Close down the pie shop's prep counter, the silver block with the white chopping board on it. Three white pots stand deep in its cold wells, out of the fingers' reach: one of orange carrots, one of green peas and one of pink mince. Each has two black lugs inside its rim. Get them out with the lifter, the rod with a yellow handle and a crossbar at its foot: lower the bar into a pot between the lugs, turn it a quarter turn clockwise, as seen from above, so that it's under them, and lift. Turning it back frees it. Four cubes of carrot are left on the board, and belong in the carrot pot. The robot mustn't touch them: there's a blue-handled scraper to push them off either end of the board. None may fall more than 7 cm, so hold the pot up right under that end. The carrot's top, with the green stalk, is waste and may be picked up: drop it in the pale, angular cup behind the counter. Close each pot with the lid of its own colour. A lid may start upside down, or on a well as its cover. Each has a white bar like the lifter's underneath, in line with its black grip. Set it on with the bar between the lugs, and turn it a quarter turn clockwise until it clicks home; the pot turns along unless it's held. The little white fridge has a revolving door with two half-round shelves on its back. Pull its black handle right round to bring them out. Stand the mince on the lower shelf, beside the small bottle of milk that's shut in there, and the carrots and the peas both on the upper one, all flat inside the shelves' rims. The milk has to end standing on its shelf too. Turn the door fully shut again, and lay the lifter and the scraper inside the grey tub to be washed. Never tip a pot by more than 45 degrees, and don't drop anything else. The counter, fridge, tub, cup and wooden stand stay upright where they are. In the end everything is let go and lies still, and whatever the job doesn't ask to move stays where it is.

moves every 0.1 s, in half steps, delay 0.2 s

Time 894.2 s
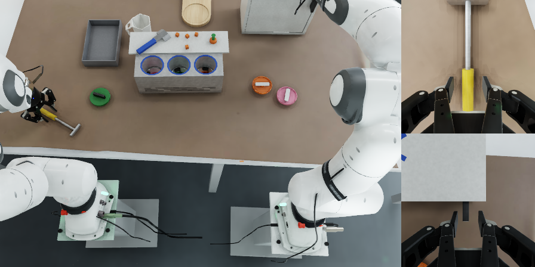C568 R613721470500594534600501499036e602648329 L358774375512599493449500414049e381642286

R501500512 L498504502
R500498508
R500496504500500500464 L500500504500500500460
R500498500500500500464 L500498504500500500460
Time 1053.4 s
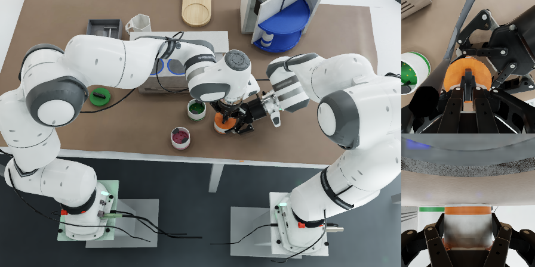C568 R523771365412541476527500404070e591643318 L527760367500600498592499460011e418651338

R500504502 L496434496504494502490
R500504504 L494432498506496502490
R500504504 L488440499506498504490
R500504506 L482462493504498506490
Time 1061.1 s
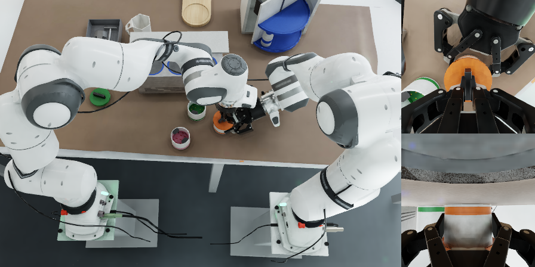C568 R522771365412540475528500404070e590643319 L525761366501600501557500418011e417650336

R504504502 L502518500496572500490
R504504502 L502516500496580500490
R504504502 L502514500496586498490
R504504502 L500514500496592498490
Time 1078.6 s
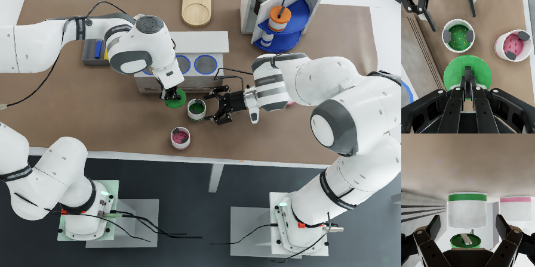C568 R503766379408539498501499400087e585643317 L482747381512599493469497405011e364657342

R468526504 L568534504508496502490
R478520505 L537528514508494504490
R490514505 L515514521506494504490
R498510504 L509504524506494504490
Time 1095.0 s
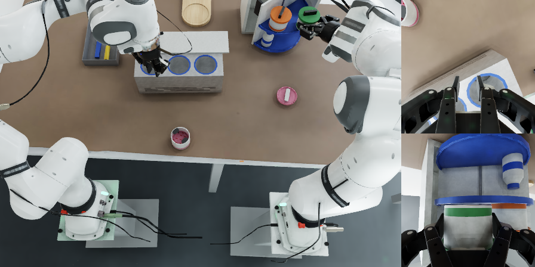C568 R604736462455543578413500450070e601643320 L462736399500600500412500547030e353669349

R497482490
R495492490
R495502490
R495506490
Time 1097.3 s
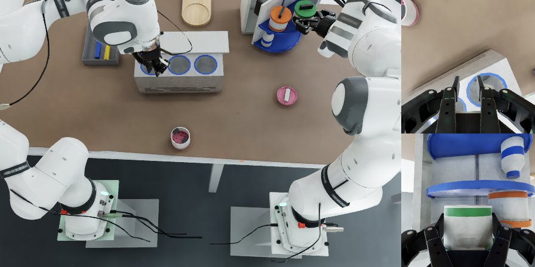C568 R599732465454541579413500450070e600643321 L462736400499600500412499547030e353669349

R502536538
R502536532
R504530528
R503526526
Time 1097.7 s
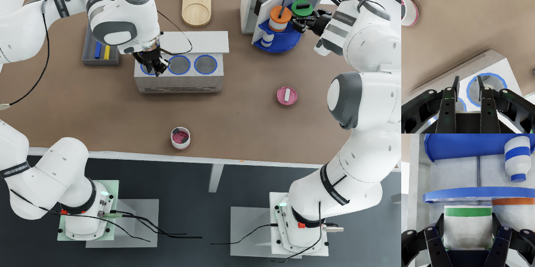C568 R598736468454541579413499450070e599646325 L462736400499600500412499547030e353669349

R503520526
R503516526
R503516526
R503514526
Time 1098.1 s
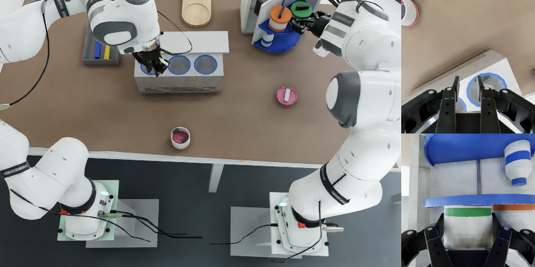C568 R598738469455542579413498451070e599646326 L462736400499600500412499547030e353669349

R501516524
R501512518
R501506510500500502517
R500506500500500502517
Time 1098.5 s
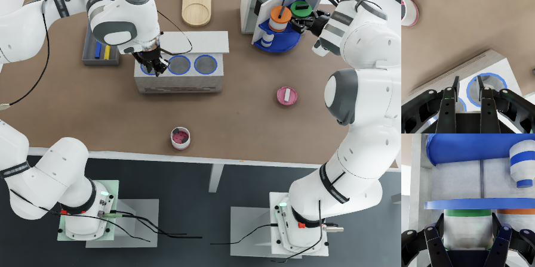C568 R598739471455541580413499451070e598647328 L462736400499600500412499547030e353669349

R500506496498500502517
R500506494498500500514
R500502494
R500498494
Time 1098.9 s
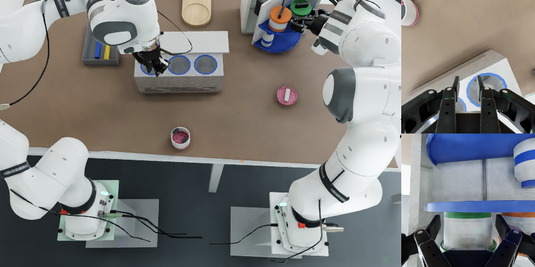C568 R598740473456541580412499452087e598648330 L462736400499600500412499547030e353669349

R500498494
R500498494
R500498494
R500498494
R500498494
R500496492
R502494492
R503488488
R507482484
R511478473
R514478463
R521478449
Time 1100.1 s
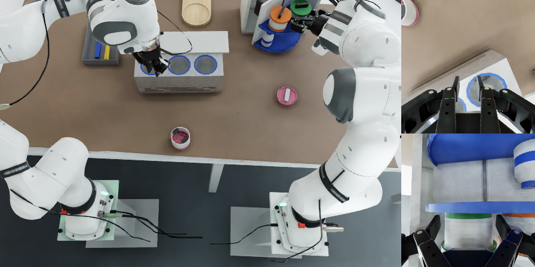C568 R599739472456541580412499452087e598648329 L462736400499600500412499547030e353669349

R526480436
R532482422500496498500
R533482412500492494500
R521490403502482472460
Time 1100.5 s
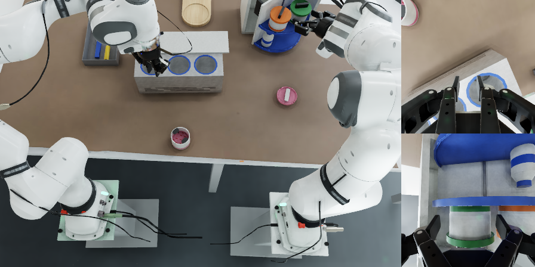C568 R602738468457541580412499453087e599646326 L462736400499600500412499547030e353669349

R510498395503472452460
R490510390502456426460
R478518389501446408475
R466522390500434400491
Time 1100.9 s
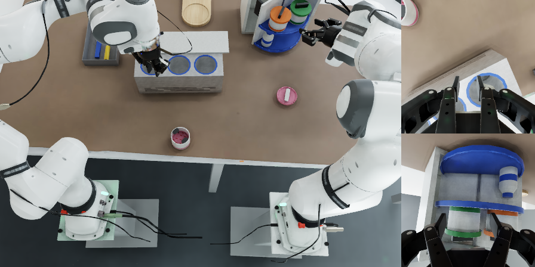C568 R606739454456549576418512444063e601642316 L462736400499600500412499547030e353669349

R462524392500426398500
R464524392501418402500
R468526392499412406500
R472526393495408414500
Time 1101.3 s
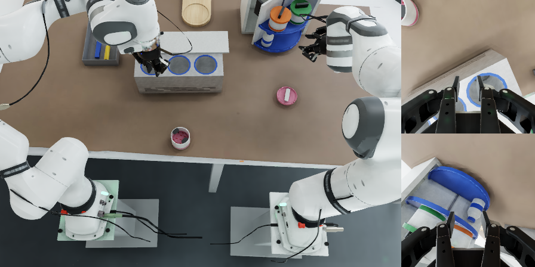C568 R602744439463571559457543421046e601639305 L462736400499600500412499547030e353669349

R476524393492404420500
R478522395486402429500
R478522395482400435500
R480522397479396443500
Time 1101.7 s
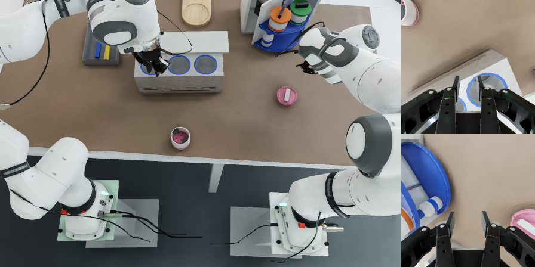C568 R597750425473587541515546413046e600638297 L462736400499600500412499547030e353669349

R482522401475394447500
R487520413476402457500
R490518426476412465500
R495518446481432475500
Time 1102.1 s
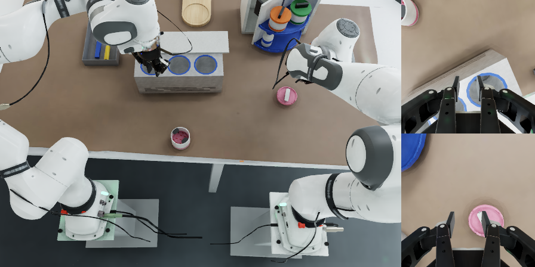C568 R591756407488598515575519437046e599637292 L462736400499600500412499547030e353669349

R498520460485446481500
R499518480491464486500
R502520492495478490500
R502514500498488494500
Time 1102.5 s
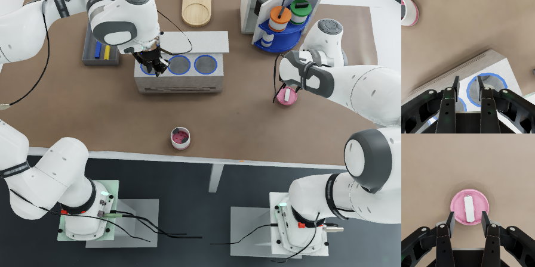C568 R589759398496600502593504464046e598637292 L462736400499600500412499547030e353669349

R504510506500492496500
R505506510500494496500
R505504512
R505504512
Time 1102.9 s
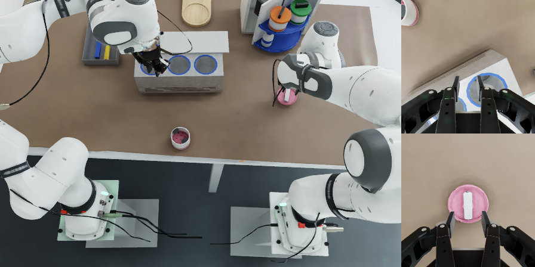C568 R589761395498600500596502472046e598637292 L462736400499600500412499547030e353669349

R505504512
R503504512
R501502512
R501500512
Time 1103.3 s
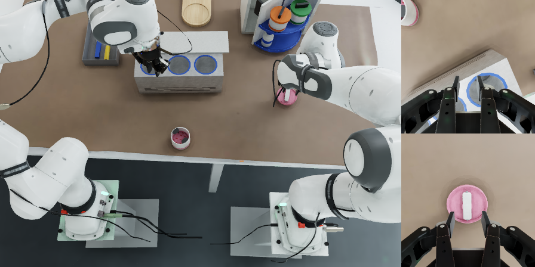C568 R590762395499600499596501473046e598637292 L462736400499600500412499547030e353669349

R501498510
R502498506
hold
hold
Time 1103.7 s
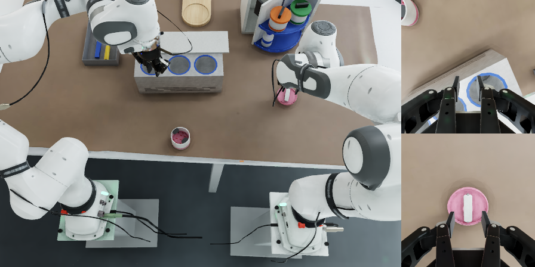C568 R589762396500600499596500474046e598637293 L462736400499600500412499547030e353669349

hold
hold
hold
hold
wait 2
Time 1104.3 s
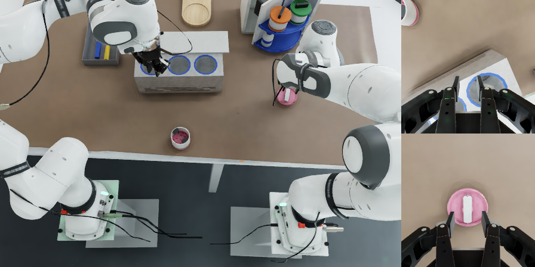C568 R590762397500600500596500473046e598637294 L462736400499600500412499547030e353669349

R500504498 L502496504500488496518
R500510498500502500500 L502492506500476494518
R500520498 L507482514497446484518
R498532496500506500500 L511472519495420476505
R498540494 L511466525490398470500
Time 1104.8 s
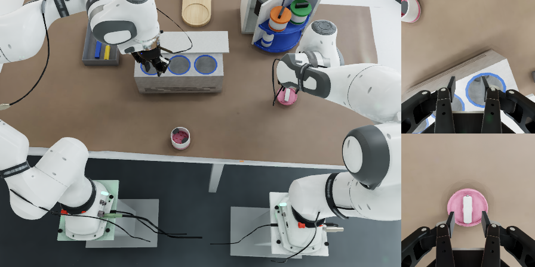C568 R590762397500600500596500473046e598637294 L462735400501600500408500540046e353669349

R498544494 L506462528488384469500
R498536494 L506460528482378469500
R498528496 L505460524478376469500
R498516496 L507466520474376469500
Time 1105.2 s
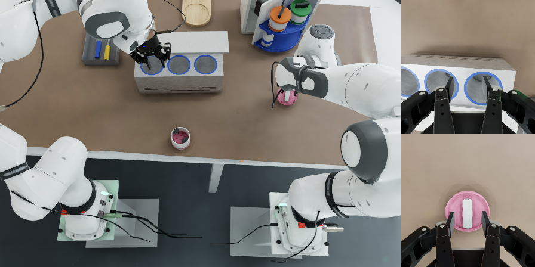C568 R590767397500600500596500473046e597638297 L465730404516599497402515488048e350668346

R498510496 L509472516468376472500
R498506496 L509478510460374472500
R498504496 L509480510454372471500
R498504496 L508482508448376471500
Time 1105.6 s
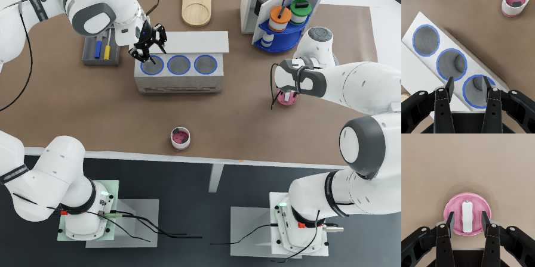C568 R590769397500600500596500473046e597638299 L468724408534594497434522428048e347667340

R498504494 L506486506446382471500
R498504494500504500460 L506488504440388473500
R500504496500502500460 L508490502436390474500
R500502498500502500460 L510492501430394474500
